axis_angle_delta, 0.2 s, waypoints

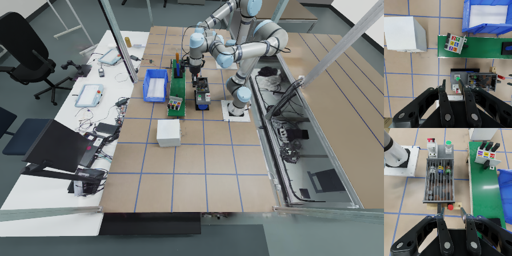R 378 53 198, -1 34 -94, 100 5 1, 45. L 418 389 342, 0 0 -100, 5 -100 0, 38. Camera 461 1142 1032, -4 -49 -87, -100 0 5

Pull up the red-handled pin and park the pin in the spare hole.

right position: -0.3 0.6 -2.8; rotation: -0.24 0.80 -0.55 0.6; gripper: 4.5
left position: -0.1 0.0 -0.1; rotation: 0.43 -0.88 -0.20 0.4; gripper: 3.8
